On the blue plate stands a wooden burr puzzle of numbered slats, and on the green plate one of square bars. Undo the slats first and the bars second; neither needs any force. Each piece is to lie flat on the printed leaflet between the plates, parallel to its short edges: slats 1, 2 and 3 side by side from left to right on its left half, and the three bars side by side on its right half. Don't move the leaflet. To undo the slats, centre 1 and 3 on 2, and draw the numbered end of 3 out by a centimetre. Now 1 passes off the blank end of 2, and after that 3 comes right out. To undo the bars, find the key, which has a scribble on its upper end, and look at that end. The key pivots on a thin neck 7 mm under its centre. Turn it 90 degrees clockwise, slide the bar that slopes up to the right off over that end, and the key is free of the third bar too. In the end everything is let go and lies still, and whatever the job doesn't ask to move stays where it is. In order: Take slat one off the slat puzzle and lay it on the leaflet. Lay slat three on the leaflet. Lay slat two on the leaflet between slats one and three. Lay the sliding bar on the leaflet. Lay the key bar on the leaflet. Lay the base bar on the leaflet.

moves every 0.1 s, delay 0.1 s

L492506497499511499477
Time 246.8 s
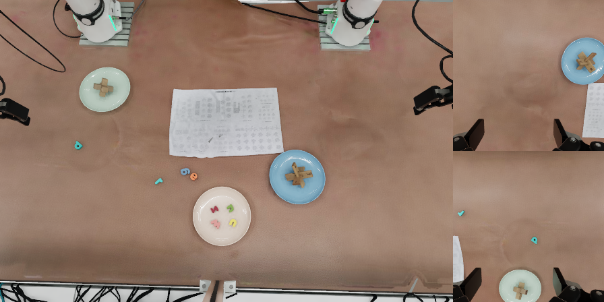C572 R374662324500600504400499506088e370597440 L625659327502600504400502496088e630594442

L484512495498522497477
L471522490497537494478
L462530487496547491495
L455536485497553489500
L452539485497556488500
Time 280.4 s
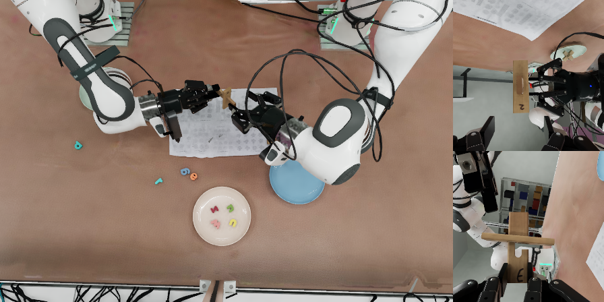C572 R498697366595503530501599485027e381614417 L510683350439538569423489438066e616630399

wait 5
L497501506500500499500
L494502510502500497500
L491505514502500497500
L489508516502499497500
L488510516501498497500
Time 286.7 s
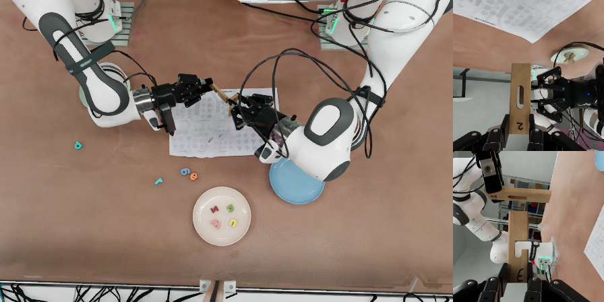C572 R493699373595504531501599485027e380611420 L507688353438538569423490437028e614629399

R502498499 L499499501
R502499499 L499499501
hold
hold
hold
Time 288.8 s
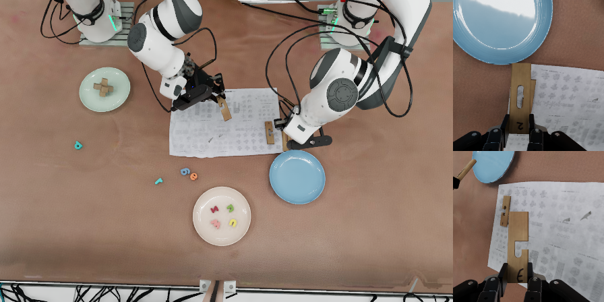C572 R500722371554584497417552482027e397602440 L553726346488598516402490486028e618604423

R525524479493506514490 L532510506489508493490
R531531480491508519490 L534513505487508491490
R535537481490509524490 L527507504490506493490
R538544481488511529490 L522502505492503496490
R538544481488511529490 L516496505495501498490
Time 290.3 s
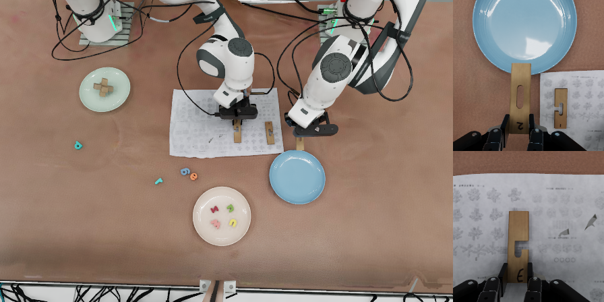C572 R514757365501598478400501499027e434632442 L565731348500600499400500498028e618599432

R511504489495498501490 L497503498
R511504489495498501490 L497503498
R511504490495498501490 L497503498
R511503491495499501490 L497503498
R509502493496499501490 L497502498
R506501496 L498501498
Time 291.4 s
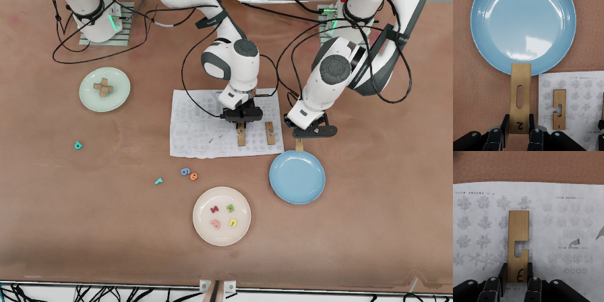C572 R517759361500596474400500497027e436636442 L565732347500600499400500497028e617600431

R497499502
R497499502
R497499502 L501499502
R497499502 L501499502
R497499502 L501499502
R497499503 L501499502
R497499503 L501499502
R498499502
R498498502
R498498502
R498498502
R498498502
R499498502
hold
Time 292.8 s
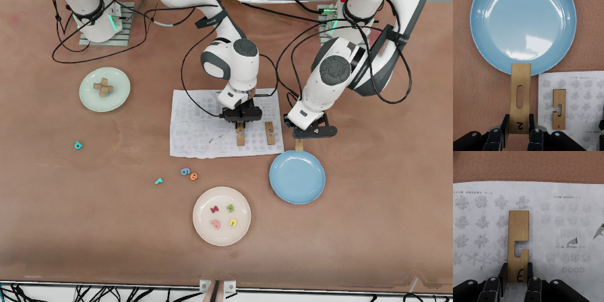C572 R517759362500596474400499497027e436635442 L564732347500600500400500497028e617600431

hold
hold
hold
hold
hold
R501501500500500499514
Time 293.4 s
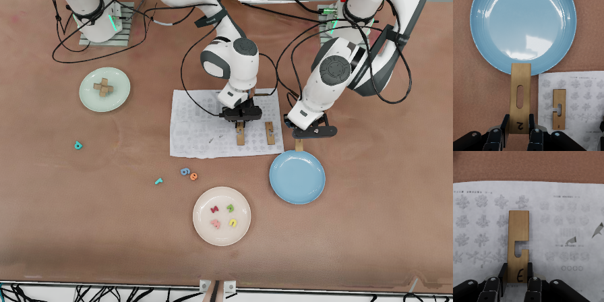C572 R517758362500596474400499497027e435635442 L564732347500600500400500497028e617600431

R501501500500500499513
R501501499500500499513
R501501499500500499508
hold
hold
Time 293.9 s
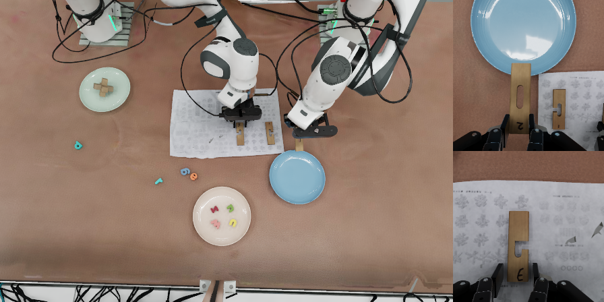C572 R516758362500597474400499497040e435635442 L565732347500600500400500497028e617599431

hold
hold
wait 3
R497486500
R493473501
R482459503503508496500 L489505505497501499490
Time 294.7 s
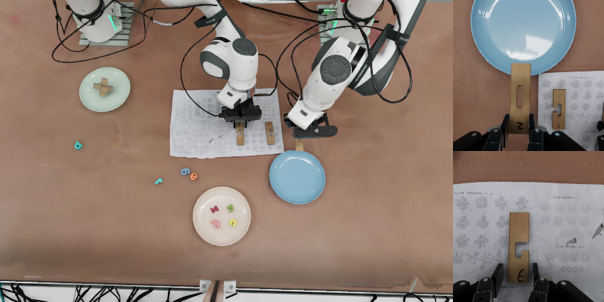C572 R517757361501596473400500497040e434633442 L565732347500600500400500497028e617599431

R471450506506515492500 L477508510494501499490
R450446510510525487500 L458517518489500498490
R434445515514532483500 L443524523485499497490
R421450519516535482517 L433533527482499497490
R413456523517535482517 L429541528482499498490
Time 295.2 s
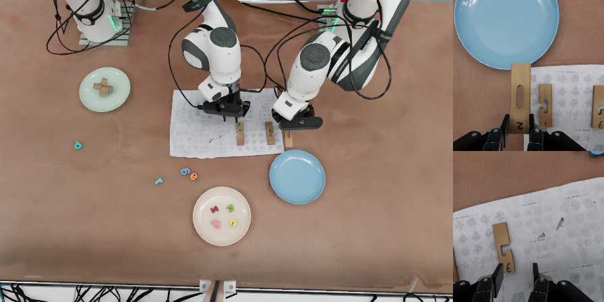C572 R508742361507597479402511518040e425620443 L556734352501600494400501498028e615600432

R411464527517534484516 L438549522484499499490
R412469528517533485500 L447555516486500500490
R414475528518531486500 L464552505490500500490
R416478527518530486500 L475546497494500501490
R416481525518529488500 L484535490496500501490
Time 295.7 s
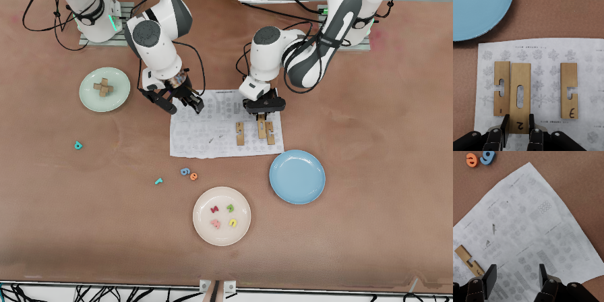C572 R472729367521598494427520565057e398600449 L534750365505597476400504497028e601605430

R416483524518528489500 L489526487496500501490
R416485524519528489500 L491517488496500501490
R418486524520528489500 L491511491496500501490
R419488523522528490500 L491507493497500501490
R421489522523529490500 L491506494497501501490
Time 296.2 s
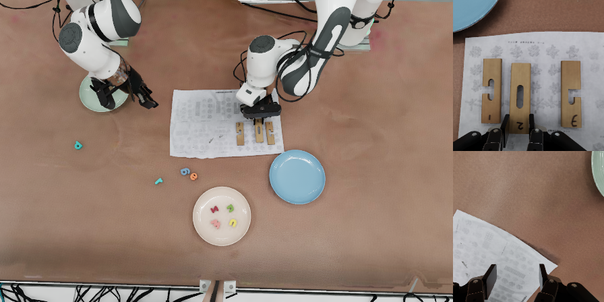C572 R437727375532595506458509590057e377592456 L533756364505597475400504496028e597610426

R423492521525530490500 L492506494497501501490
R424495519526531491500 L492507495497501501490
R426501518529534492500 L493507496
R427506516531536493500 L495507497
R437512513534536495500 L497504498
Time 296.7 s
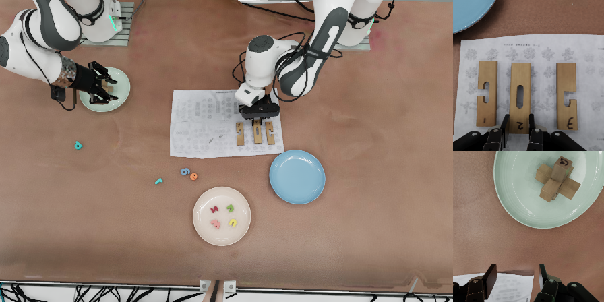C572 R404728385545587521496479598057e365591460 L532757363504596473400503497028e596611426

R446519509536534497500 L499502498
R463526502529526499500 L500499498
R476531494522517501500 L501498499
R488524488514509502500 L501497500
R496515486509504502500 L501498501
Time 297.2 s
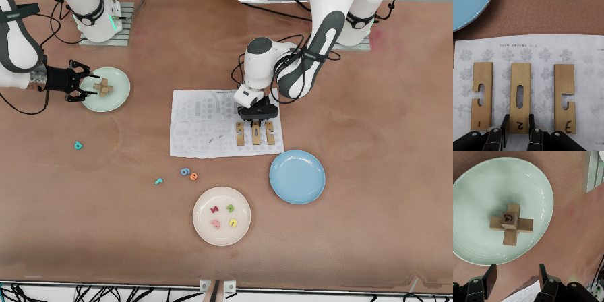C572 R387735393558575531528446580057e366593451 L531758362504596472400503497028e595612425

R499504483504502500500 L501498501
R502497482 L501498501
R503494483 L501498501
R503494484 L501498501
R501496487 L501498501
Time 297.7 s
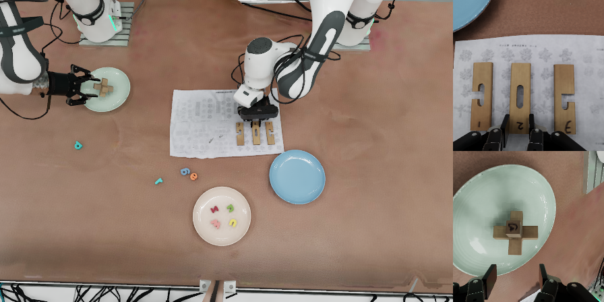C572 R386738392558575533530443577057e370596444 L531758362504596472400503497028e595612425

R499500491 L501498501
R498502496 L501498501
R498503499 L501498501
R498502501 L501498501
L502499501
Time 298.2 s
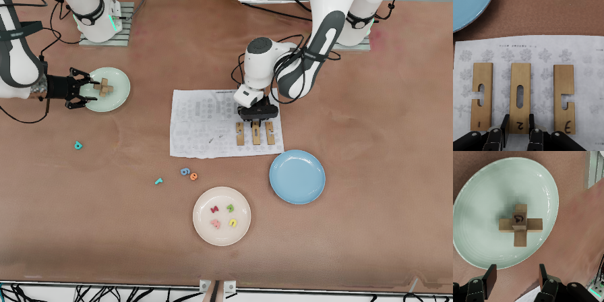C572 R386738389558574533530442576057e371596442 L531758362504596472400503497028e595612425

L502499502
R501498501 L502500502
R501498501 L502500502
R501498501 L502500502
R501498501 L502500502
R501498501 L502500502
R501498501
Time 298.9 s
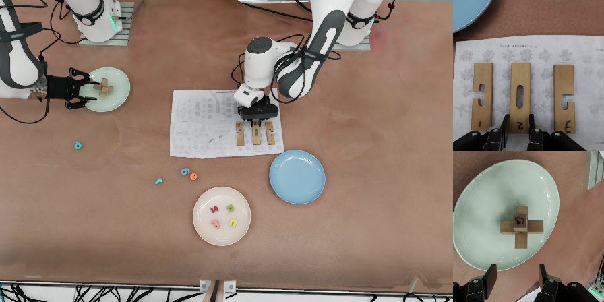C572 R386738389558574533530442576057e371597441 L531758362504596472400503497028e595612426

R502498501
R502498501
R502498501
R502498501
R501498501
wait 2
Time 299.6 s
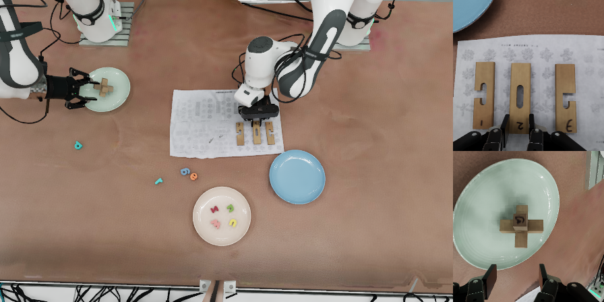C572 R386738389558574533530442576057e371597442 L531758362504596472400503497028e595611426

hold
R500501502
hold
hold
hold
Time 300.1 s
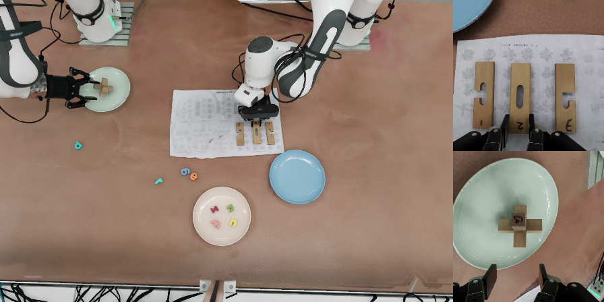C572 R386737389559574533530442576057e371596442 L531758362504596472400503497028e595611426

hold
hold
R502504501501501499500 L500500500500500500514
R504508504502503498500 L500500500500500500512
R504513507501502498500 L500500500500500500512
R503518510 L500500500500500500507
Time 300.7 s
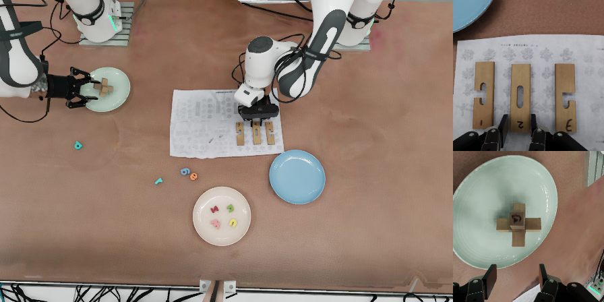C572 R387738390560573532530441575057e371596442 L531758362504596472400503497037e596611426

R501521511 L500487499
R500524510 L501473499
R498526509 L509449497
R498526508 L517430496
R497525507 L534422494
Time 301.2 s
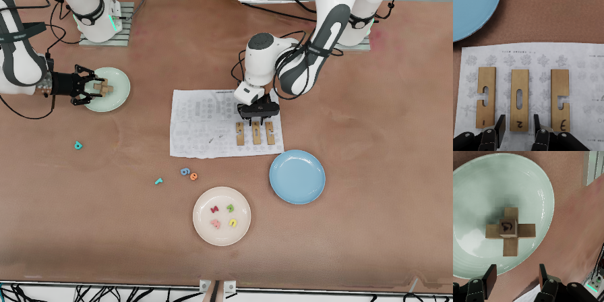C572 R389741394563571532530440575057e371597441 L531751361503596472400502496040e599608428

R497524506 L547422492
R496522505 L551439494
R496520504 L549457496
R495517502 L531478501
R495515500 L515492505
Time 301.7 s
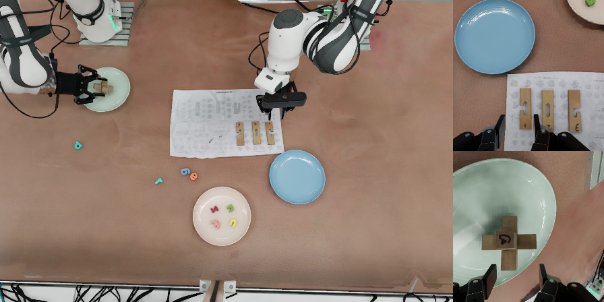C572 R390744397562571532530440575057e372598439 L545727355504595470400503496040e612597441

R496514499 L502500507
R496513498 L496502506
R496513498 L495502504
R495513499 L495501503
R496512499 L496500501
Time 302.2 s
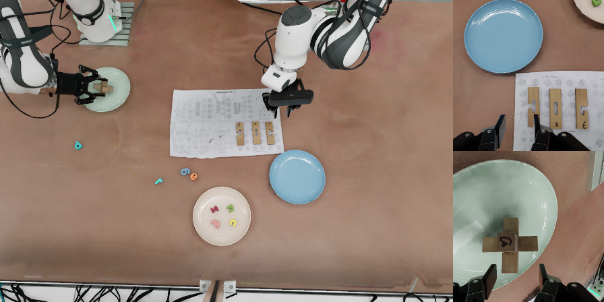C572 R389746397562572532530441575057e373598439 L549725356504596471400503496040e615595444

R496508499 L496500500
R497504497 L497500500
R498500495 L497500499
R499497495 L497500499
R500497496 L498500498
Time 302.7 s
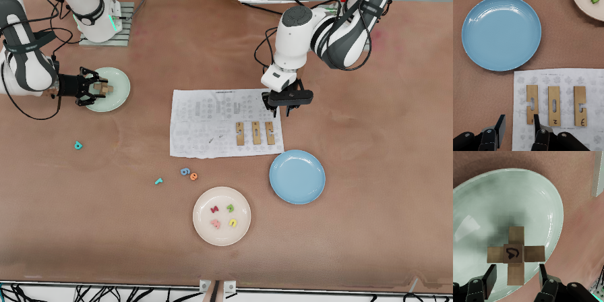C572 R388749398560573533530441575057e374599436 L549725357504596472400503497040e615595444

R501497499 L499500498
R502497501 L499500498
R502497502 L500500498
R502498502
R502498502
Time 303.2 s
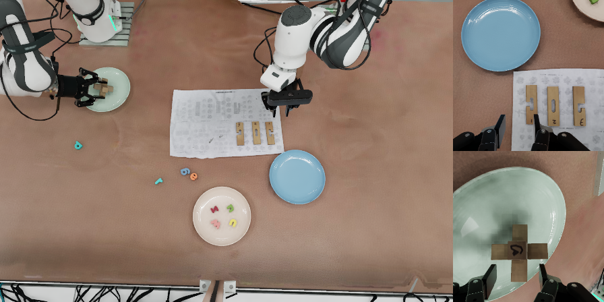C572 R388749397560573532530442575057e374599436 L548725357504596472400503497040e614595444

R502498502 L500502499
R501498501 L500502499
R501498501
hold
hold
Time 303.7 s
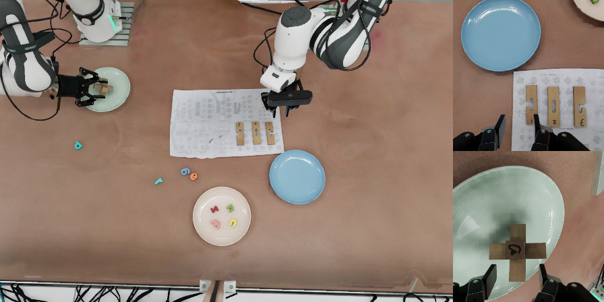C572 R388749397561572533530441575057e374599436 L548725357504596473400503497040e614595443

hold
hold
R500499500500501500460
R500499500500501500460
R500499500500501500460
R500499500500501500460
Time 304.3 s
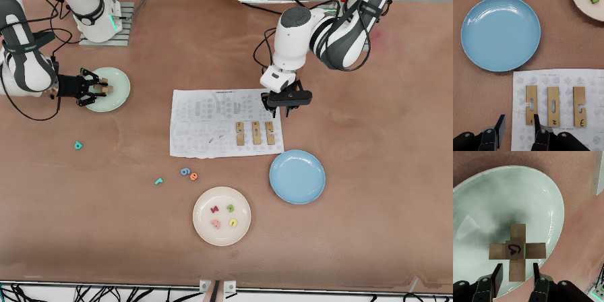C572 R388749397561572533530441575034e374599436 L548725357504596473400503497040e614595443

R500499500500501500473
R500499500500501500480
R500499500500501500480
R500499500500500500480
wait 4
R502489500 L499495500501507505517
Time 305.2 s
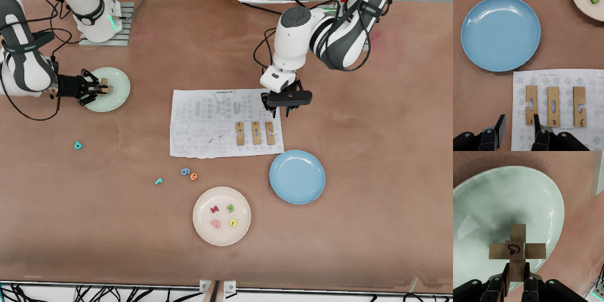C572 R388749397561572533530441575020e374599436 L548725357504596473400503497040e614595443

R503480500 L498491500503514509517
R513463498499498504490 L497488500504521514517
R511467500499497504490 L503488500502519512500
R520456498496496507490 L506487503501520513500
R515469501496496506490 L504487506499517511500
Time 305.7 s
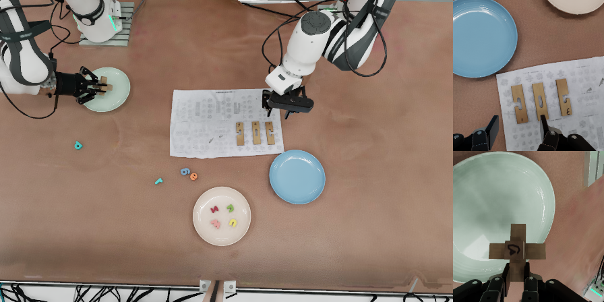C572 R391740394560573533531441575020e371596444 L545723355487597479402490516057e615595444

R530466496494494511490 L499487508499519513500
R524479498495495510490 L499488507498517511500
R538474492493493514490 L498489506498519513500
R527484494494494511490 L499490504497516511500
R540482488493493513490 L497491504497519514500
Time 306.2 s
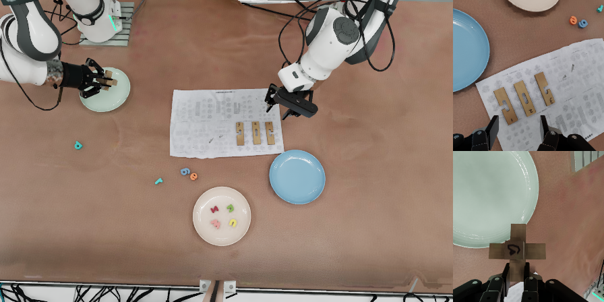C572 R400728392553579532533446578020e365592458 L543720355468594485410475536057e617594446

R528490491495494510490 L497492504497516512500
R541486485494493512490 L491490504496521516500
R554484478494492514490 L485489504495523519500
R544489479494494512490 L485490502496520517500
R554488475494493513490 L481491499494522520500
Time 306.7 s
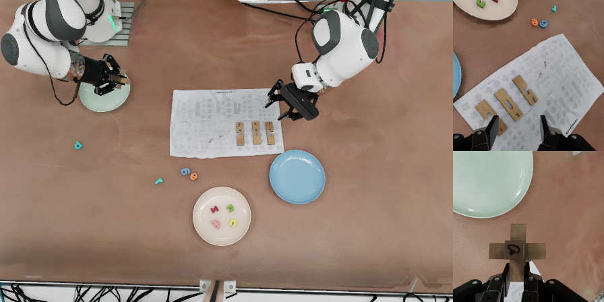C572 R418720389541586529534456583020e366591463 L540717356445583492431460561057e618594445

R560492472494492514490 L476494498492524524500
R570493467494491516490 L470496496490527528500
R581497463494491517490 L468500495488527531500
R587502461495490518490 L466501493487526532500
R589507461496490518490 L464502493485524534500
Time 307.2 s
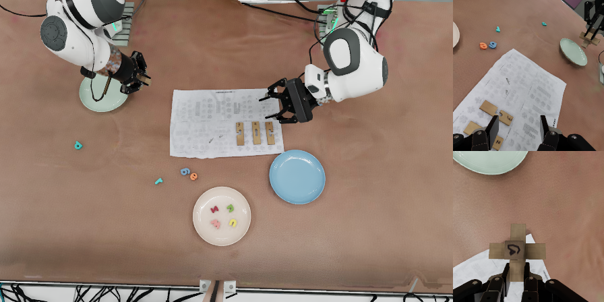C572 R438711383529593525535466587020e372591461 L532714358423564504466453582057e619596439

R589509460497490518490 L462503494484522535500
R589510460497490518490 L461503495483519536500
R590511460497490518490 L460502496483517537500
R590511460497490518490 L462501497484513535500
R591512460496490519490 L466500497486510533500
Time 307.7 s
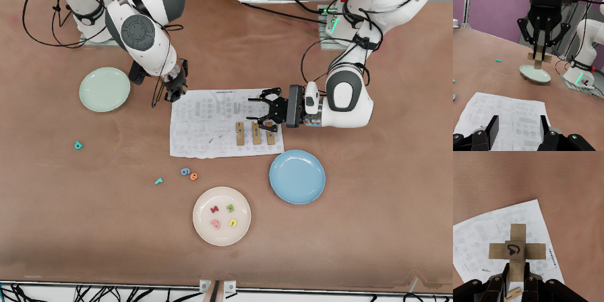C572 R472707371508598520532478592020e395600446 L518715358406525522514472595057e618608417

R581514464497492516490 L464499499491506523500
R571517468497493513490 L462497500496503515500
R548519476498495509490 L471494500499501508500
R528519483499496507490 L481492501500500504500
R514517489499497505490 L492493500
